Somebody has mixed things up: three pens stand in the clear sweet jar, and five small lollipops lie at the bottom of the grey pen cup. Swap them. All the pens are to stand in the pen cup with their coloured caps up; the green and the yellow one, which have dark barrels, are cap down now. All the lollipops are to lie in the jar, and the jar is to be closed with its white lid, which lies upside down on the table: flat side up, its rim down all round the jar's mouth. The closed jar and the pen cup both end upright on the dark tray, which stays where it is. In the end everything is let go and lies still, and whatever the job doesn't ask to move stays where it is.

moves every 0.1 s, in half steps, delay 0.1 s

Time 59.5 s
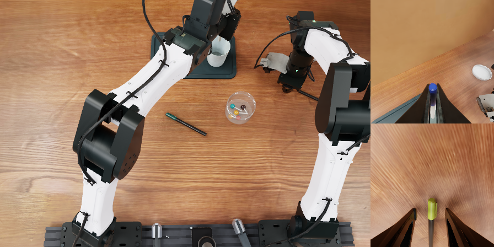C571 R575722359506600494542503591034 L523673388542544579587506450009

L480614480489494503492
L483588486492494500492
L487564493494496500492
L493544493494498500492
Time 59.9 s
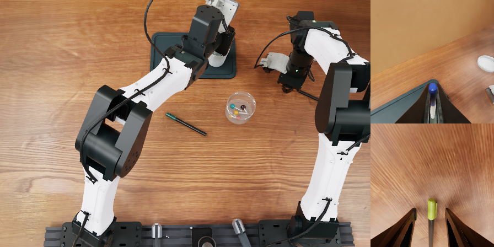C571 R575722359506600494542503591034 L522684387542545579587506450009

L497534492493502501492
R500504500 L496532490493502501492
R500504500 L494530492493500501492
L494528492493500501492
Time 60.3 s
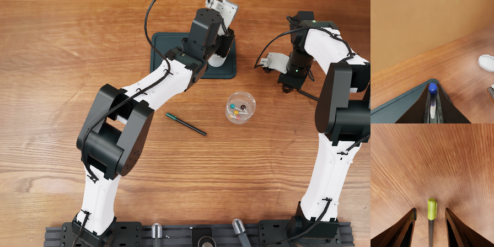C571 R575722359506600494542503591034 L522686387542545579587506450009

L494528492493500501492
L494528492493500501492
R500504500 L494528492493500501492
L494524494493500501492
R500504500 L497514497
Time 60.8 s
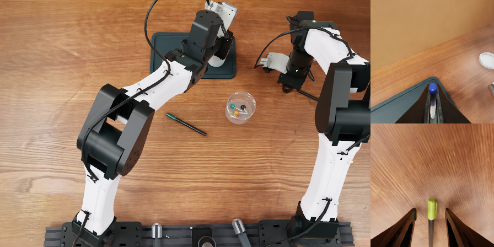C571 R575722359506600494542503591034 L522688386542547578587506450009

L499506499
L497504500
L497504500
L497502500
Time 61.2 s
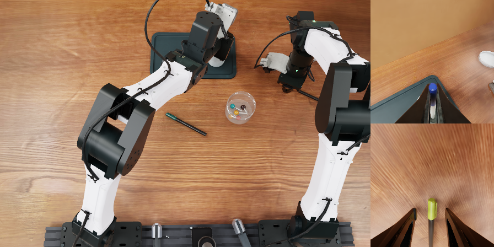C571 R575722359506600494542503591034 L522689386542547577586506450009

hold
hold
hold
hold
R500504500501500501466 L499498501500500500522
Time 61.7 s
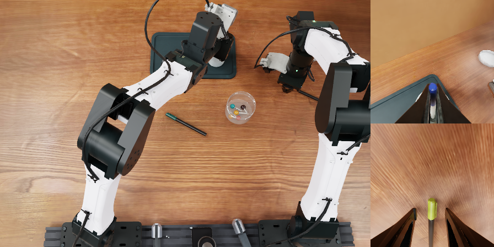C571 R575722359506600494542503591034 L522689385542548577586505450009

R500504500501500501466 L499498501500500500522
R499504493497500503489 L499498501501500499516
R499504493497500503492
R499504493497500503492
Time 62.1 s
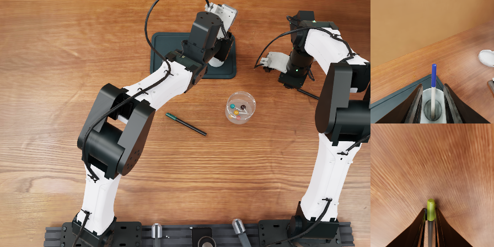C571 R575722360507600496542501591009 L522689385542548577586505450030

R499504493497500503492
R499504493 L496472490
R497504494 L490446482506500497500
R499464504504500501492 L478430459504500499500
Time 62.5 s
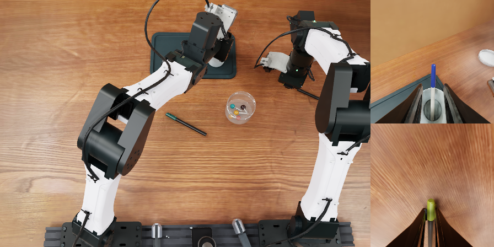C571 R575722360507600496542501591009 L522690385542549576586505450030

R497424514510500501492 L468408444504500499500
R490400518511498508492 L468394424504504501540
R483374534520496514492 L472398408501508504540
R478344557536496527492 L489434386492516511540
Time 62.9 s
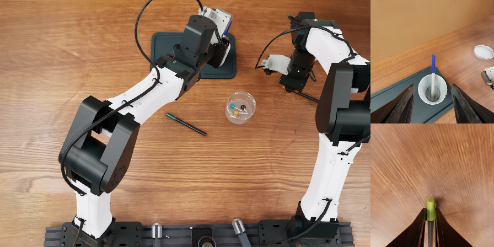C571 R575719356505599490542507591009 L516683375541553575586505449060

R472330565541496538492 L507464370486524517525
R465326575550494555492 L528502354479532524513
R455328580554492567492 L534526348472536529500
R447348580553490580492 L540558357468536530500
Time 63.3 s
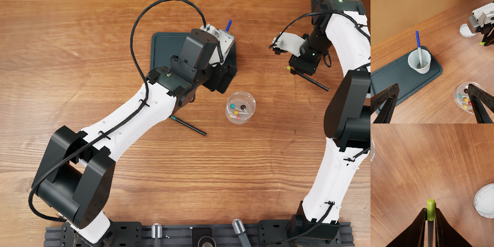C571 R573701364486599503542503591009 L516683353541568560580506440093

R437364578549490587492 L540578368468532530500
R434356584553490591492 L537570402475526523500
R433352591555490593492 L533564429480518517500
R429354581553488591492 L528548469492510509500
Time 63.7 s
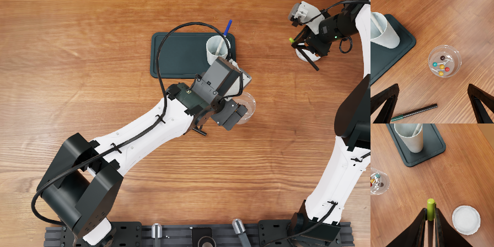C571 R569684375450583524541499591009 L521695333537584540568504427093

R429350570550488589492 L528528494500506500500
R411370539535486576492 L521510504
R401390518522486563492 L513504498
R424434501506490545492 L510498496
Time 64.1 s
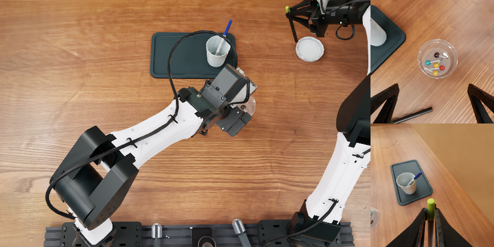C571 R562670387423551540541490591009 L524700332537585537566504425093

R442458491497494531492 L510496496
R462448490502496518492 L510496496
R473440490504496513492 L510496496
R477432492509496508492 L508496497
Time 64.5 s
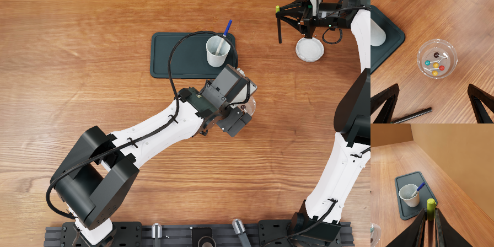C571 R557673388417541538541499591009 L525700331537585537566504425093

R477432492511494506492 L504496499
R479434493511494506492
R479432493513494504492
R480438495513496504492
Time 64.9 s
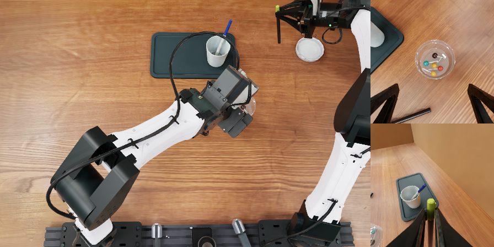C571 R556671387416540537541500591009 L525700331537585537565504424093

R486448497511496503492
R492468500507498501492
R499492504
R500508503
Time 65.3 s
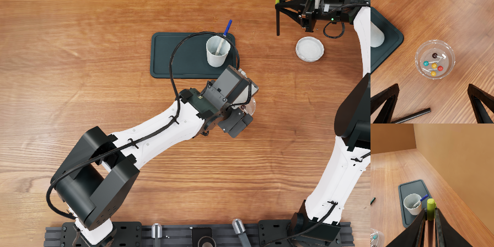C571 R554663387415536538539495592009 L525700331537585537565504424093

R503508503
R501508501
R503508503
R503508503
R501508501
R501508501
R501508501
R501508501
R490514504496504496492 L503506506
R480522506493506493492 L507512510500498500500
R445522502493506496492 L517532514
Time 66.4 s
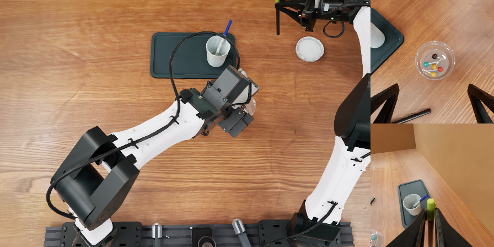C571 R553663387415536539539494592009 L526700331538585537565504424093

R415522492490506499492 L527550518
R382510483489506500492 L533558524500500503500
R365496480487508502492 L534556525
R368494480487510502492 L530548527
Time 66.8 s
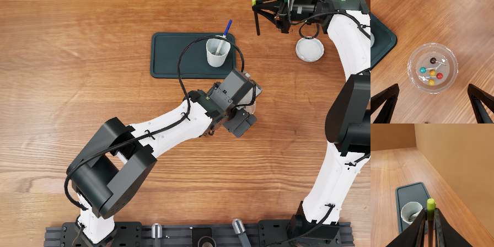C571 R537666388415537538538491592009 L530708334538585536565504424093

R378502484486512503492 L526544525
R409528490483514500492 L521538524
R435550492482514499492 L517534522
R470578493483514497492 L513524518
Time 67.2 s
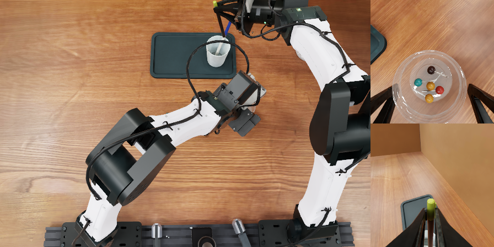C571 R515666385414536537537493593009 L534715337538585536564504424093

R493600496483512497492 L510518515
R528614494486510497492 L507508513
R551618494490506499492 L504504510
R544614487491504497492 L503504508
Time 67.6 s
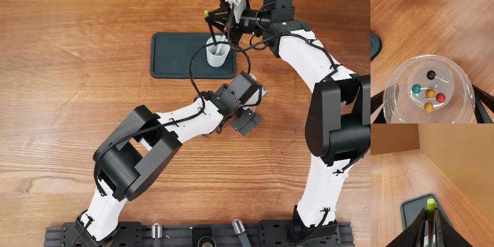C571 R512675384415536539539494592009 L535718338538585536564504424093

R535602481493502499492 L503504508
R518576479 L503504508
R508560477494496500492 L503504508
R510550482 L501502507
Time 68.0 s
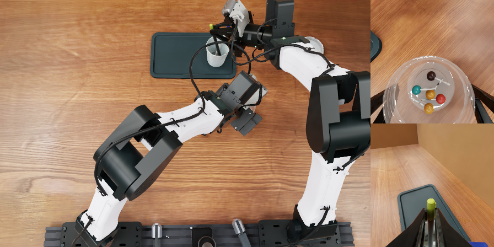C571 R516685383416536540541494591009 L536718338538585536564504424093

R510546484 L499502504
R510544487
R510542490
R510540490
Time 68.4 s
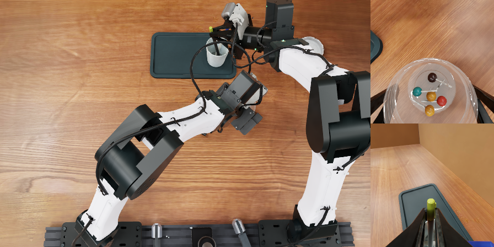C571 R515686382415536539540494592009 L536718339538585537565504424093

R510540490
R510534493
R508518497
R506504500
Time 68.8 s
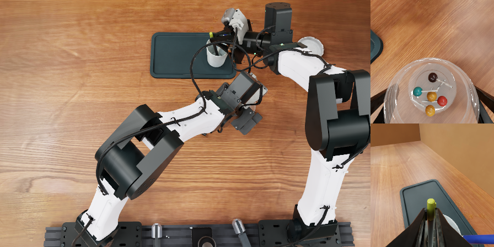C571 R516691381415538538539497592009 L536718339537585537565504424093

hold
hold
hold
R500500500501500501522 L500500500499502499460
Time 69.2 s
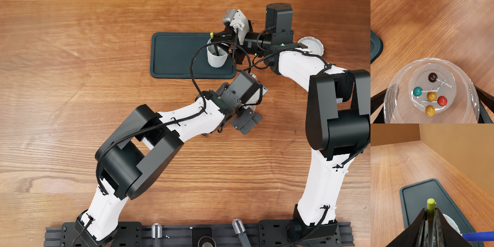C571 R516691381415538538539497592009 L536718339537585537565504424093

R500500500501500501522 L500500500499502499460
R501500499500500500516 L500500500500502500460
L499500501500500500460
L499500501500500500460
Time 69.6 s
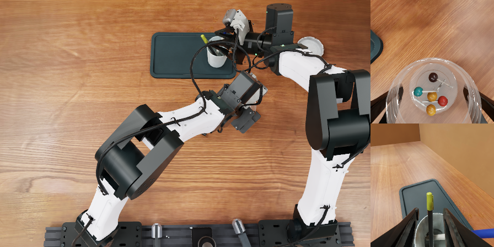C571 R517691381415537538539496592030 L536718339537585537565504424082

hold
L496474499
L493450496
L477440480497498503490
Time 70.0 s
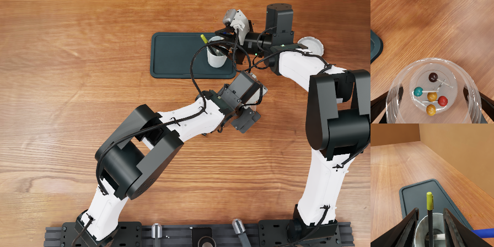C571 R517691381415537538539496592030 L535718338537586536565504424082

L464432468497496503490
R507478493 L459404457503496497490
R515458484504500499500 L450390442506496494490
R534438477507498499500 L456382440510500490490
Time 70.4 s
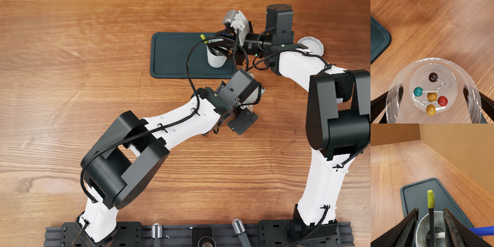C571 R517692380415539537539499592030 L530709333535587534565504424082

R546414476511498500500 L466382444513500487490
R568400477513502498500 L477418458510500490490
R579406474508508497500 L486456469504500496490
R595414495500524492540 L486490478
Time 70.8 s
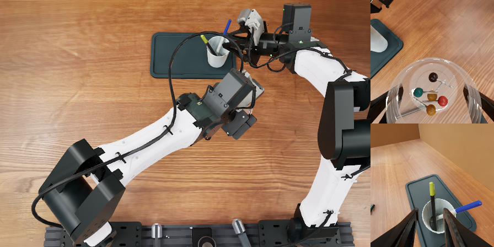C571 R527685375417541538542502591030 L528692327542582540565504424082

R603422517491538486540 L484502482
R612460531479552479540 L484500485
R619486544473564473525 L484500485
R626514543464570471513 L484500485
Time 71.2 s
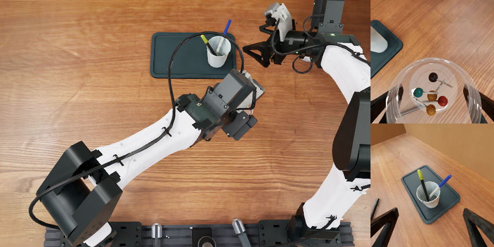C571 R543682374427552544558511581086 L528691327542582540565504424082

R632530543459574471500 L484500485
R638530545462578468500 L489496489
R642536544460580466500 L493492496
R646538537461582465500 L496494499
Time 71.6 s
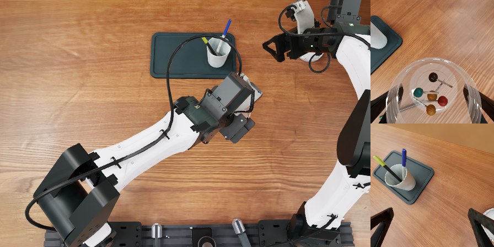C571 R562688377453573549583518553093 L526692325541583539565504424082

R649532537464582462500
R646534537469578461500
R640538540471574461500
R611554527476560468500
